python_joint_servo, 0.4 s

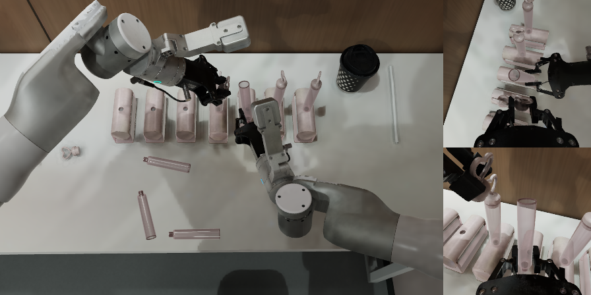R joints 71 38 -106 -99 81 -8 -49, 578 -62 109, 91 26 -31, 29 -95 6, 19. L joints -82 24 73 -69 -34 45 -52, 578 -4 212, 27 -58 -77, -95 -27 -13, 21. Camera 146 3 872, 42 -1 -91, 1 -100 2
right.servo_j([1.243, 0.658, -1.844, -1.733, 1.419, -0.142, -0.858])
right.gripper.move(0.019)
left.servo_j([-1.423, 0.417, 1.269, -1.206, -0.600, 0.783, -0.909])
left.gripper.move(0.021)

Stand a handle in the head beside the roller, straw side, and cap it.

right.servo_j([1.200, 0.622, -1.832, -1.682, 1.391, -0.223, -0.907])
right.gripper.move(0.000)
left.servo_j([-1.397, 0.359, 1.210, -1.129, -0.655, 0.843, -0.853])
left.gripper.move(0.000)
